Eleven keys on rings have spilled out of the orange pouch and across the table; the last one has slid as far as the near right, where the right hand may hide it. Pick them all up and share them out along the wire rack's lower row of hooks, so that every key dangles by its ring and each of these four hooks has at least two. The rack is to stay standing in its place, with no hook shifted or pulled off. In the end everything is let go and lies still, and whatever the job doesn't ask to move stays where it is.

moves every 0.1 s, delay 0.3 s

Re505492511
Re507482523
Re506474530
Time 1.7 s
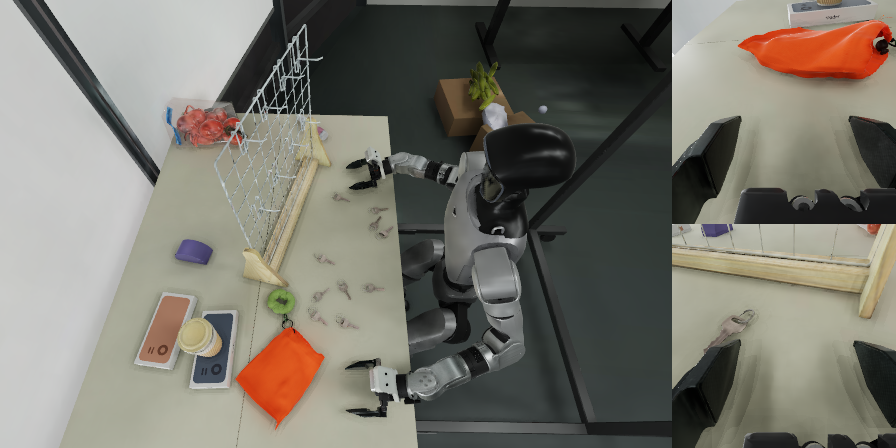C559 R506712431404524483484503599082e592686412 L508706274406533496500512599081e594687294

R500502497e500473529
R501503498497501500500e494472526
R502504500497502500500e491476521
R502503503
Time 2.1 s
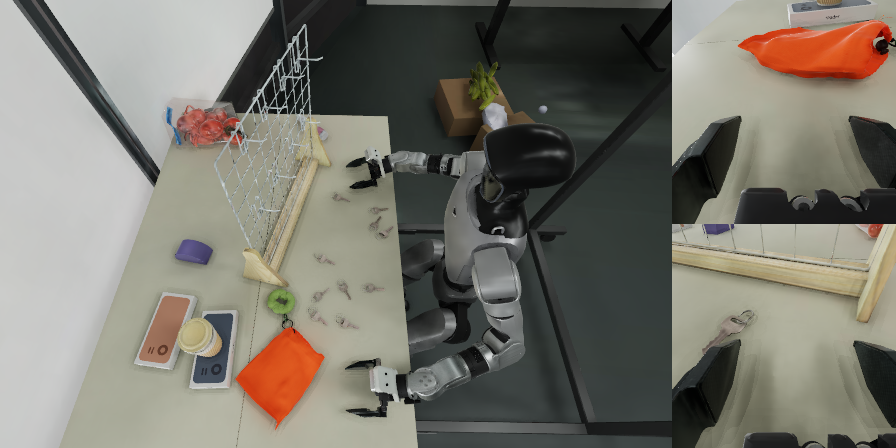C559 R506711431405524482482500598082e593680419 L508706274406533496500512599081e594687294

R503502508500504499500
R503499511502504500500
R502498510503502500500
R501498507
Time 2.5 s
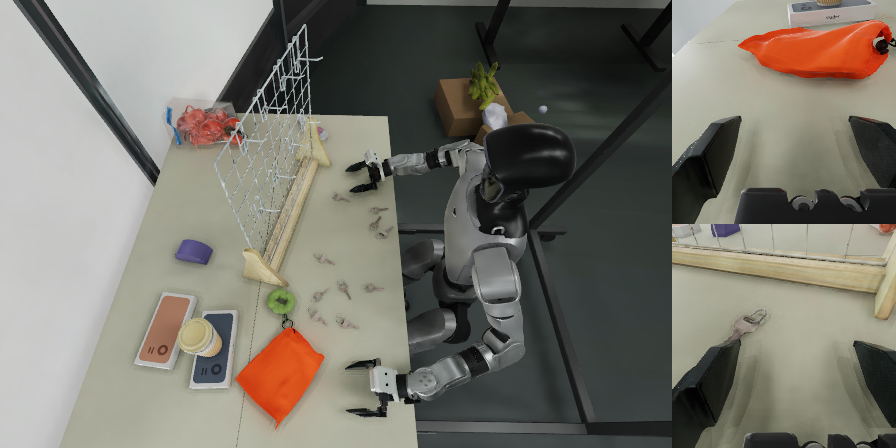C559 R506712429405524481481505598082e591675424 L508706274406533496500512599081e594687294

R500500504
hold
hold
hold
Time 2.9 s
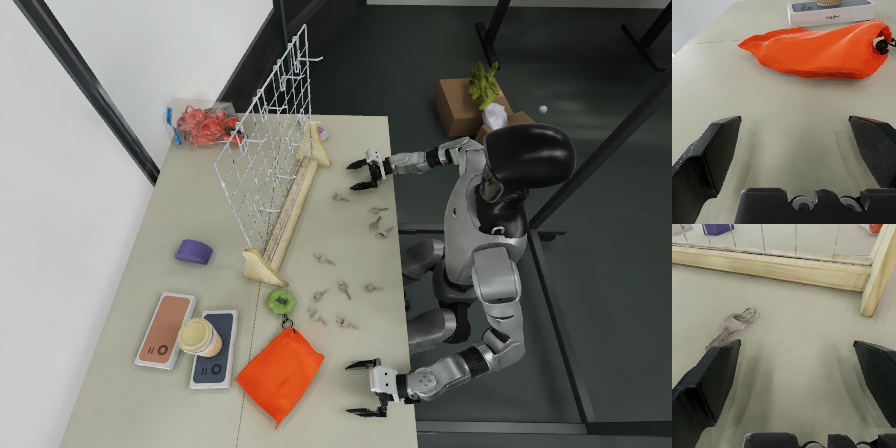C559 R506712431404524483483503599082e591674425 L508706274406533496500512599081e594687294

hold
Le503491488
Le505482477
Le503474470
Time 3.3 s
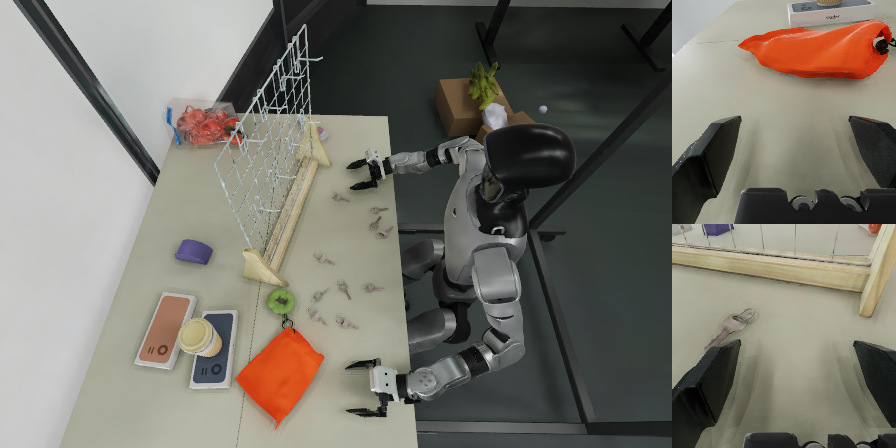C559 R506712431404524483483502599082e591674425 L508706274406533496500512599081e595685292

L500502502e499473471
Le495469470
L503503497e490466470
L504503496e485464471
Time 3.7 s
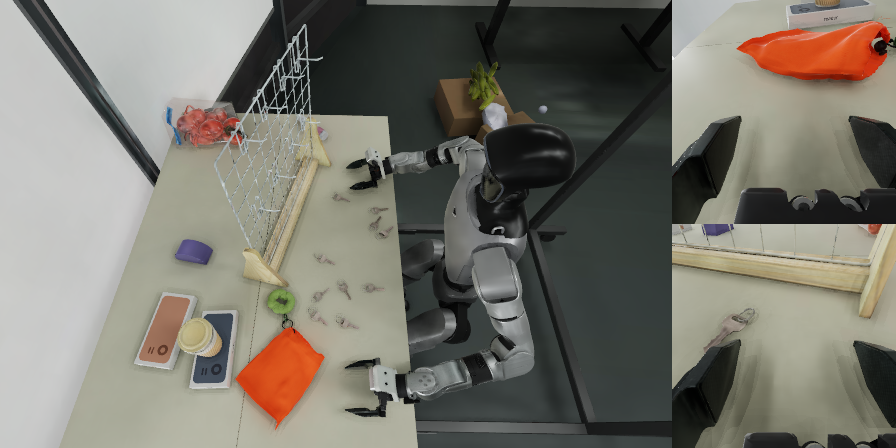C559 R506712431404524483483502599082e591673425 L508705275405532497501512599081e595679285

L504504494500497498500e480464474
L504504493500497498500e481470480
L505505491500497498500
L503501491499497499500
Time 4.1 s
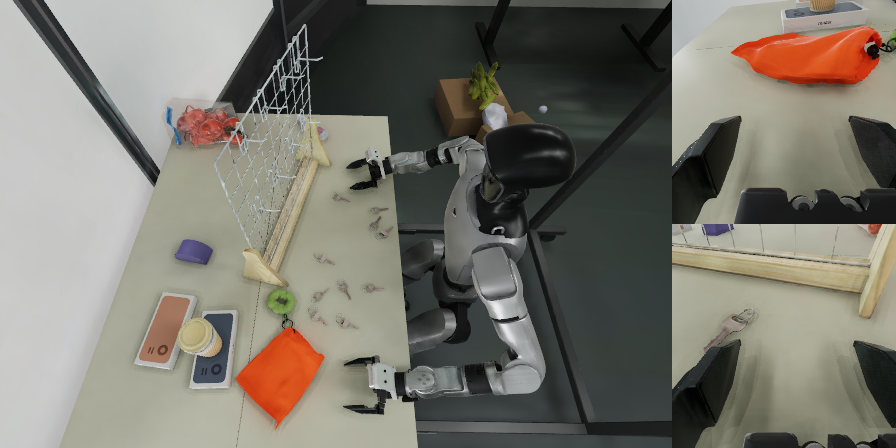C559 R506712431404524483483502599082e590673425 L507705276405532499502512599081e592672278

L501498492497498499500
L501498495
L500499498
hold
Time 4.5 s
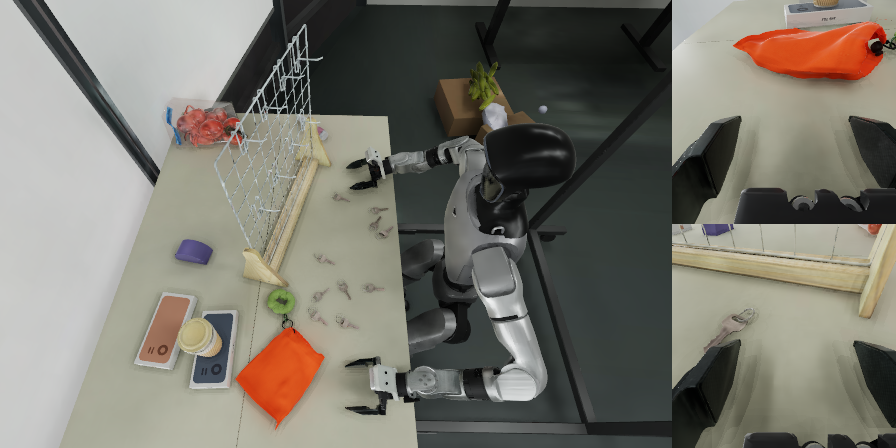C559 R506712431404524483483502599082e590673425 L508706274406533496500511599081e589667275

hold
hold
hold
hold
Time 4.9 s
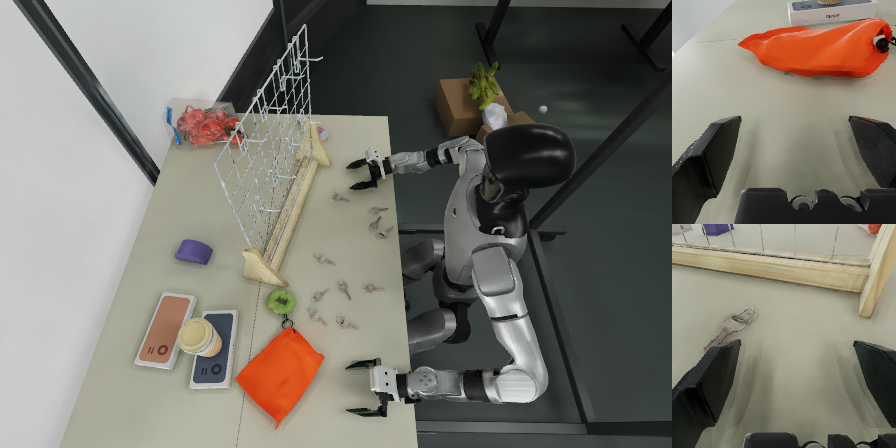C559 R506712431404524483483502599082e590673425 L509706274406534495500512599081e588666274

R504492494501498498460 L496493509500504497460
R507484488501496496460 L492487519499508494460
R518475466503488491469 L485480540499516487469
R525469449505482488487 L480477554499521481488
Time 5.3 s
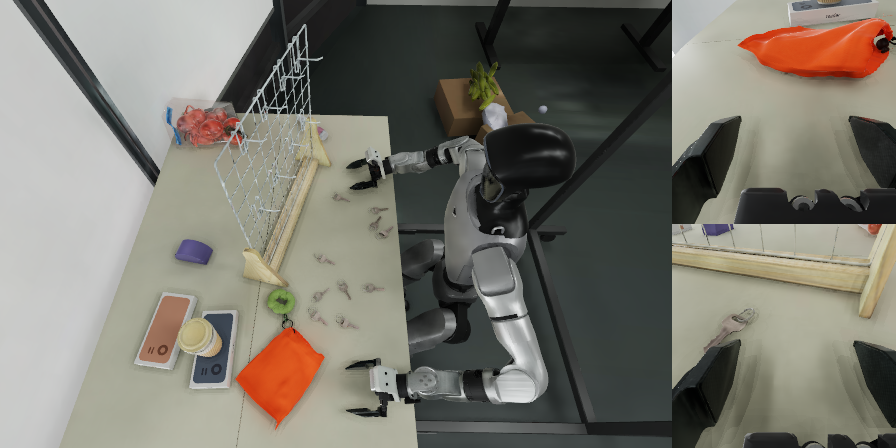C559 R507711431405526483482501598060e592668427 L508705275406535498502513599059e586661272

R533472432506476484500 L478486565499524477500
R534476425506475484500 L479497569500525475500
R535489423506474483500 L484515562499523475500
R535497424506474484500 L492531551496521473500
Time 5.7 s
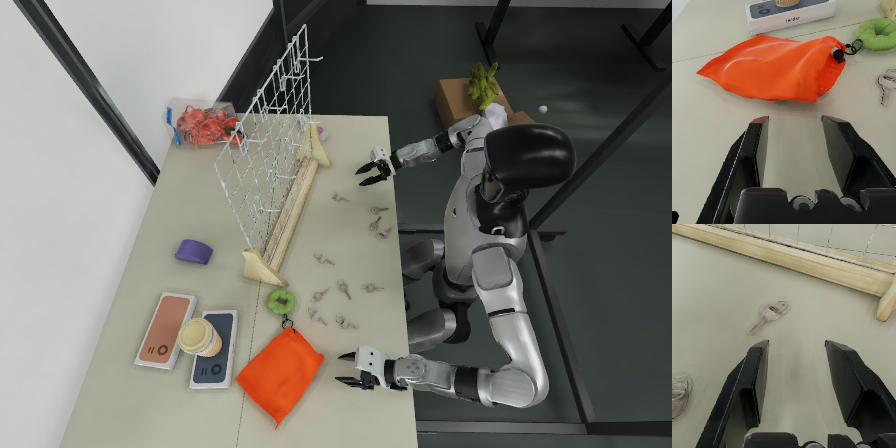C559 R518704416418546467461496592038e592651431 L498695294416551519530513595038e575655271

R531504434504478486500 L499536533495515478500
R531510444505481486500 L500529518494511483500
R524511461504487489500e465490491 L502518505495505491500
R526516471505489488500e448479487 L500507500497502496500
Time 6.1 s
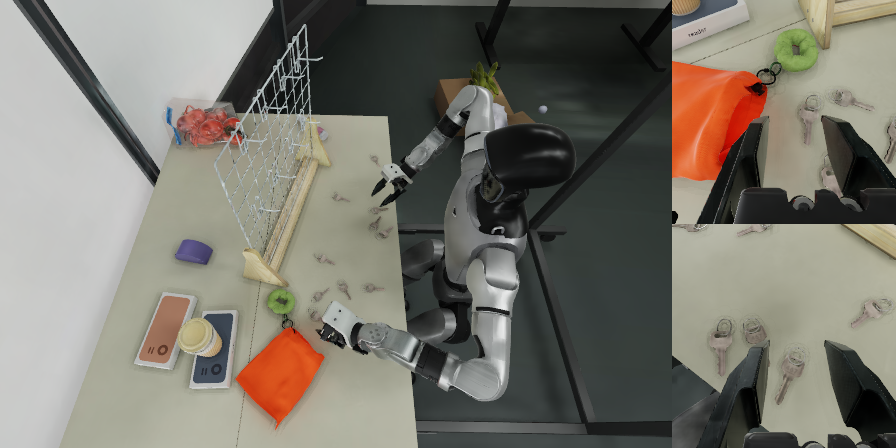C559 R530704391441563451435499576038e586638432 L492701313438568538554502584038e563658274

R534526493505496483500e449465484 L500501498
R533526498500502484500e461474485 L498498499
R530524501499503485500e467477485 L497498499
R529522502499503486500e472480486 L497497499
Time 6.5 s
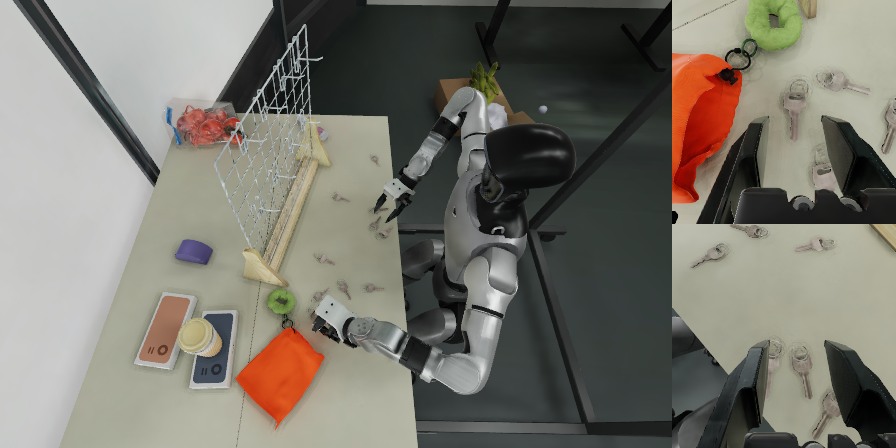C559 R529701381447565446425494566038e583638432 L493704314443573538557501582038e559660275

R527522503499503487500e476483487 L497497500
R527522505500503487500e482487488 L498497501
R521517504500502490500e487491489 L498498501
R507505499500499497500e487490489 L498498500
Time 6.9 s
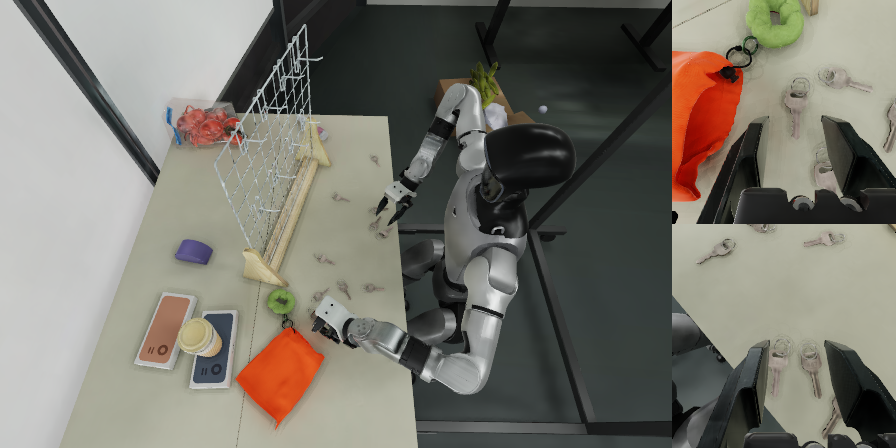C559 R533704381450569447426499568038e579636431 L492704314444573538557502582038e559660276

R502501498e486489488 L499499500
Re487490489
Re488490489
Re489490489
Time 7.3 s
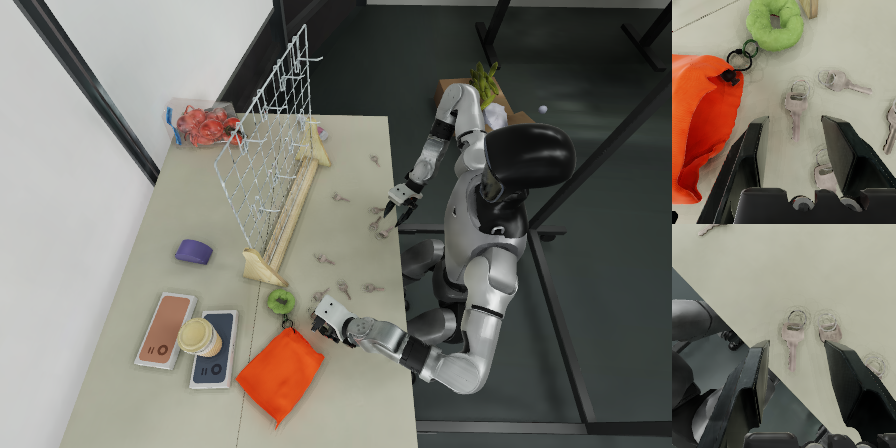C559 R537707381454571448427503568038e578635431 L492704314443573538557502582038e558660276

Re489490489
Re489490489
R496509498502502497500 L497508503499501500500
R493516496504503494500 L494515506499501501500
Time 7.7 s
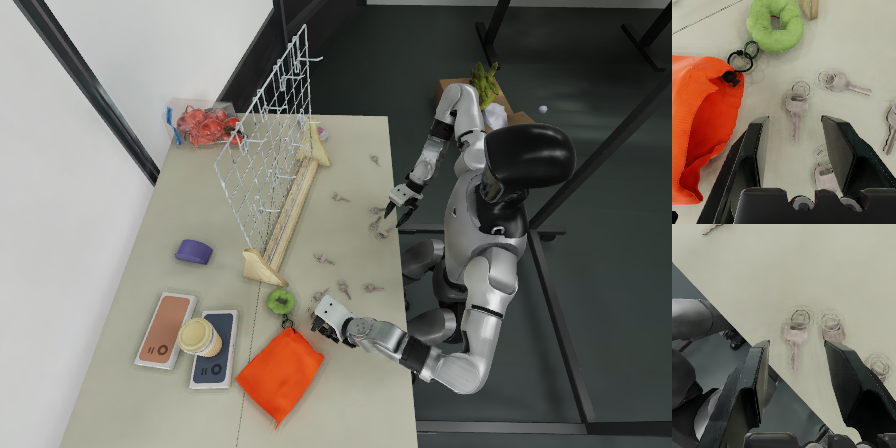C559 R537707381454571447427503568038e575635431 L492704314443573538557502582038e558661276

R493516495504504493500 L495516505
R491513499503505496500 L496515503498501501500
R493512499502504497500e492512500 L496512503
R493511499502503497500e496513501 L496512504
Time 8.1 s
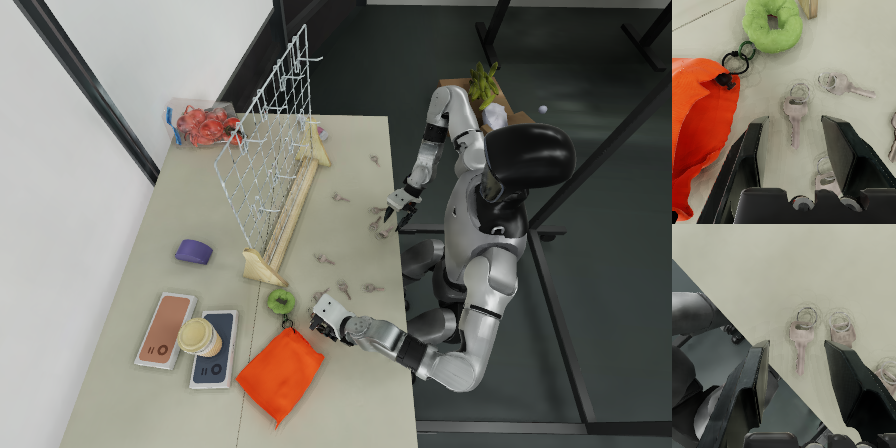C559 R536712379458576450427504568038e570637430 L491707316443573538558502582038e557663277

R491507499502502499500 L497510503
R490504498 L497508503
R494506498 L498508502
R495507499 L498508502
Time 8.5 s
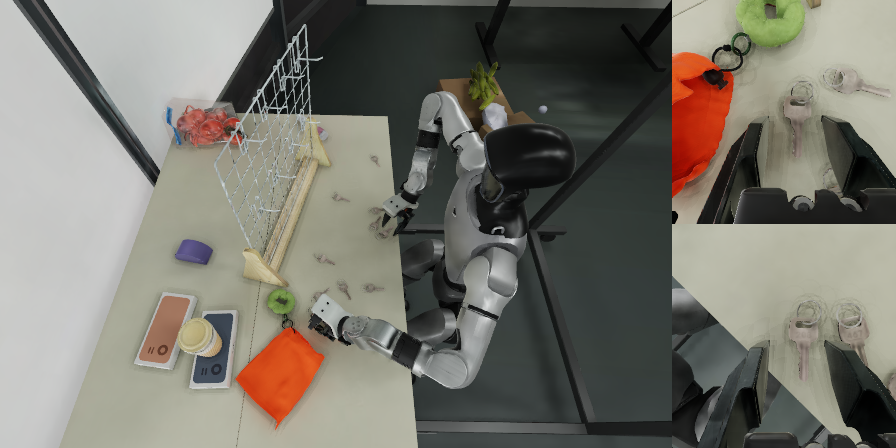C559 R535716379460579454430506571038e565640429 L489711317443573537558504582038e556665279

R495506499 L498508502
R496503500 L499506502
R498502501 L499502502
R500502502 L501502501
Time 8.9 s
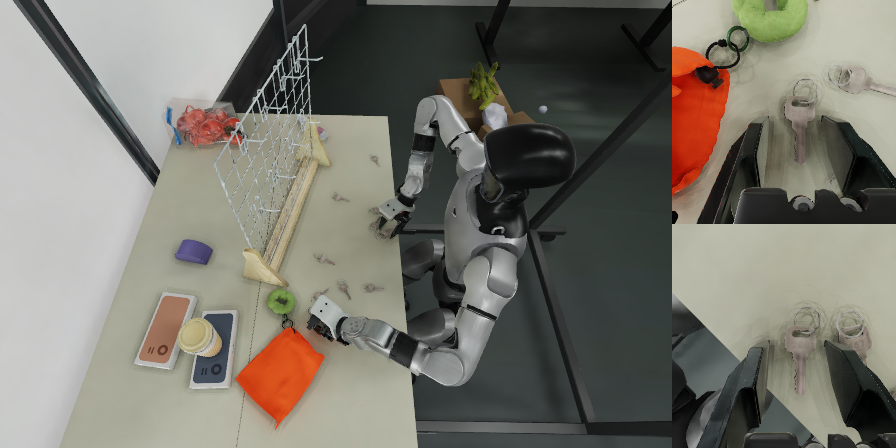C559 R534719378460579453429506570038e563642428 L489714317443573537558504582038e555667280

R501502502 L501502502
R501502502 L501502502
R501502502 L501502502
R501502502 L502502501
R501502502 L502502501
R501502502 L501502500
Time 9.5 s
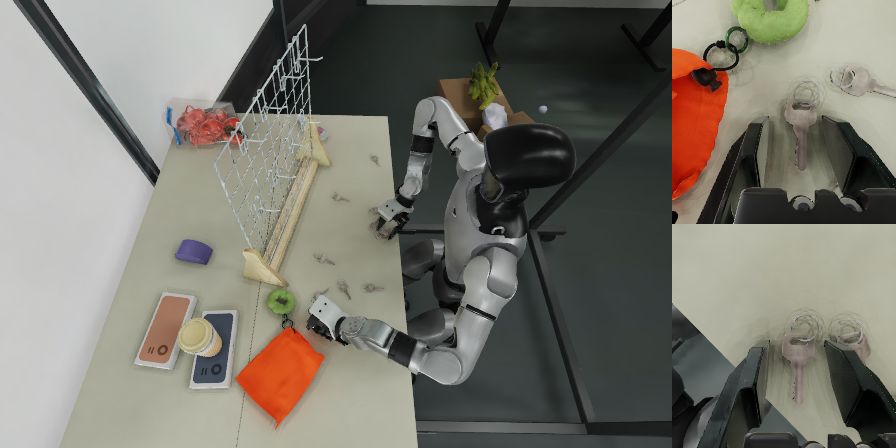C559 R533719378459578453429505571038e562643428 L488714317442572537558504581038e555667280

R501502502 L502502500
R501502502 L501502500
R501500503501501499500
R502497504 L501501500
R502500504501502499500
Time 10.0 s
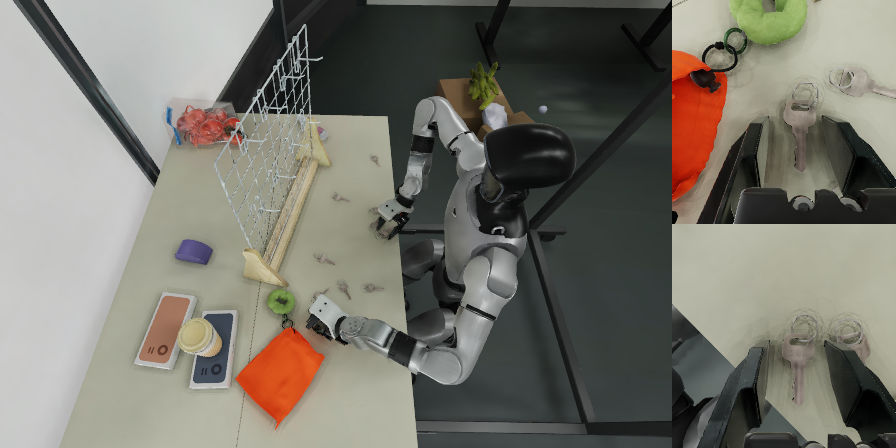C559 R533719378459578453430505571038e563643428 L488714318442572538558504581038e555667280

R502502502
R501502499
R501502499
R502502500
R502502500e504502502
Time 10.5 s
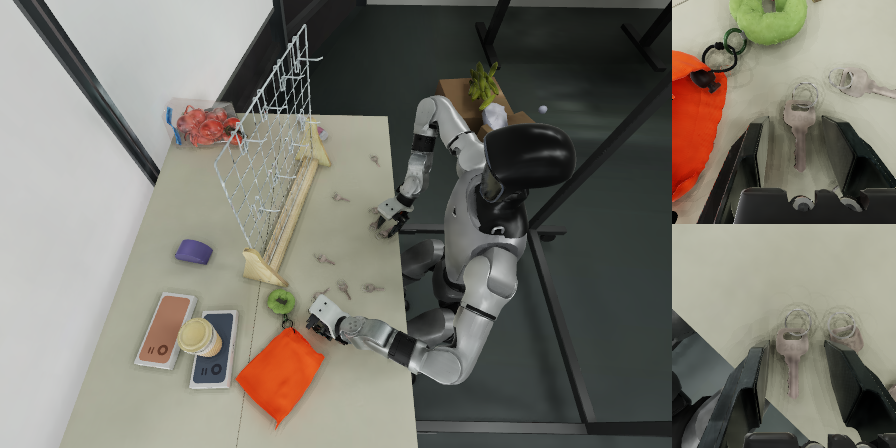C559 R533719379458578455431505573038e563643428 L488714318442572538558504581038e555667280

R503502501
R502501501
R503502501
R503502501
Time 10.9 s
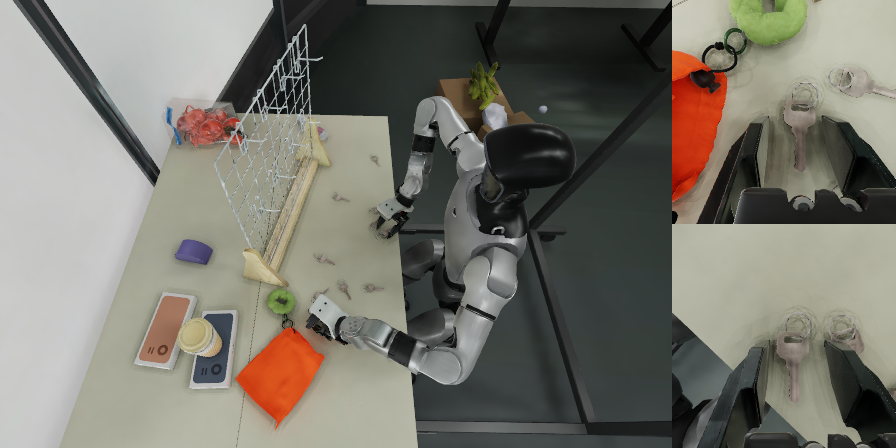C559 R533719379457578454432505573038e564643429 L488714318442572538558504581038e555667280

R503502501
R503501501 L501501500
R503500501
R503500501501500499495 L501501500500501500495
R503500501501500499495 L501502500500501500495
R503500500500499499493 L500501499499500500493
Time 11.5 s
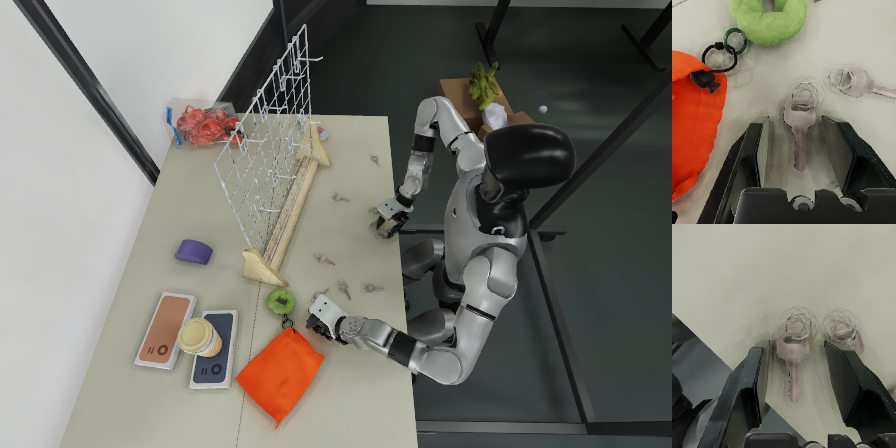C559 R533719379457578455432505573037e564643429 L488714318442572538558504581037e555667280

R503500499500499499493 L500501498499500500493
R503500499500499499493 L500501498499500500493
R502500499500499499493 L499501498499500500493
R502500499500499499493 L499501498499499500493
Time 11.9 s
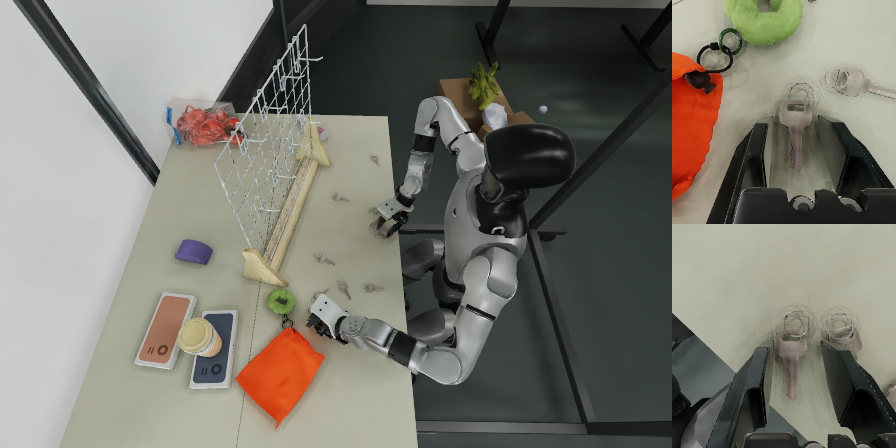C559 R533719379457579455432504573030e564643429 L488714318443572539559503580029e555667280

R502500499499500499493 L499501497499499500493
R501500499499500499493 L499501498499499500493
R501500499499500500495 L499501498499499500495
R501500500500500500495 L499501497499499500495
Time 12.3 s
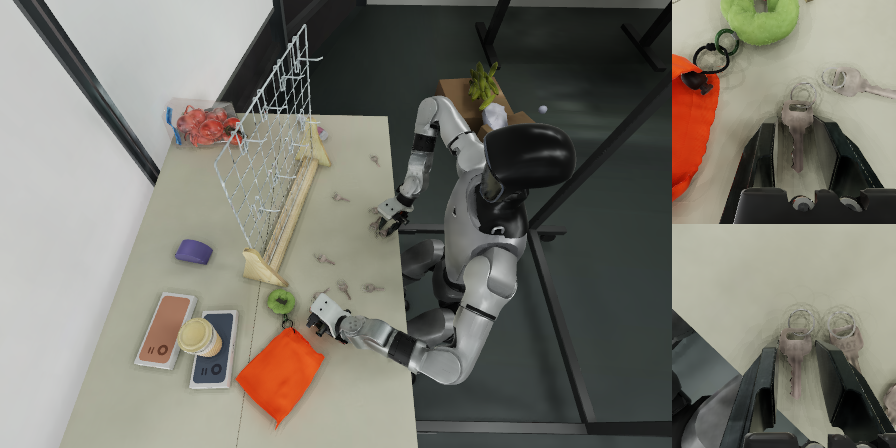C559 R533719379458579455431504572024e564643429 L489714319443572539560503580024e555667280

R501490500499502504506 L500490498501498503506
R502480500498505507500 L501480498502498506500
R489462505495510516500 L499460509507496515500
R475450507493512523500 L493441525513495524500
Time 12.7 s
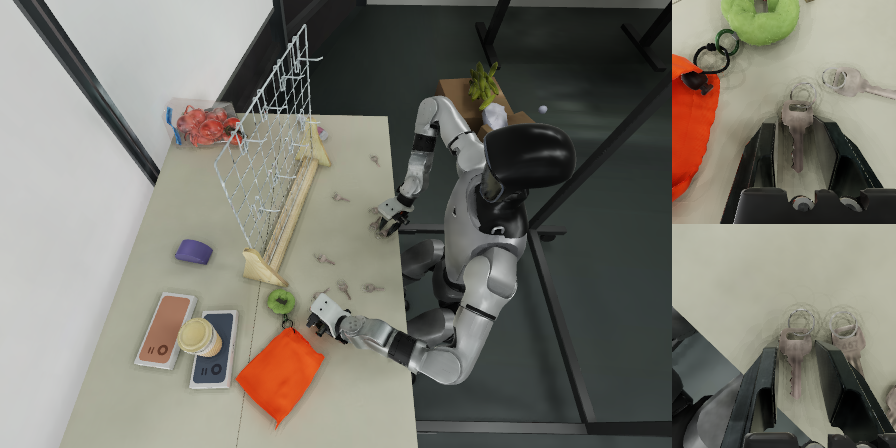C559 R534719380459579455431505573024e567642430 L489714318443572538559504580024e556667280

R465445512492515528500 L486425539517494532500
R462444512491514529500 L484421541518493534500
R460443513491515530500 L485423540518492534500
R460443515491516531500 L488425538518492534500
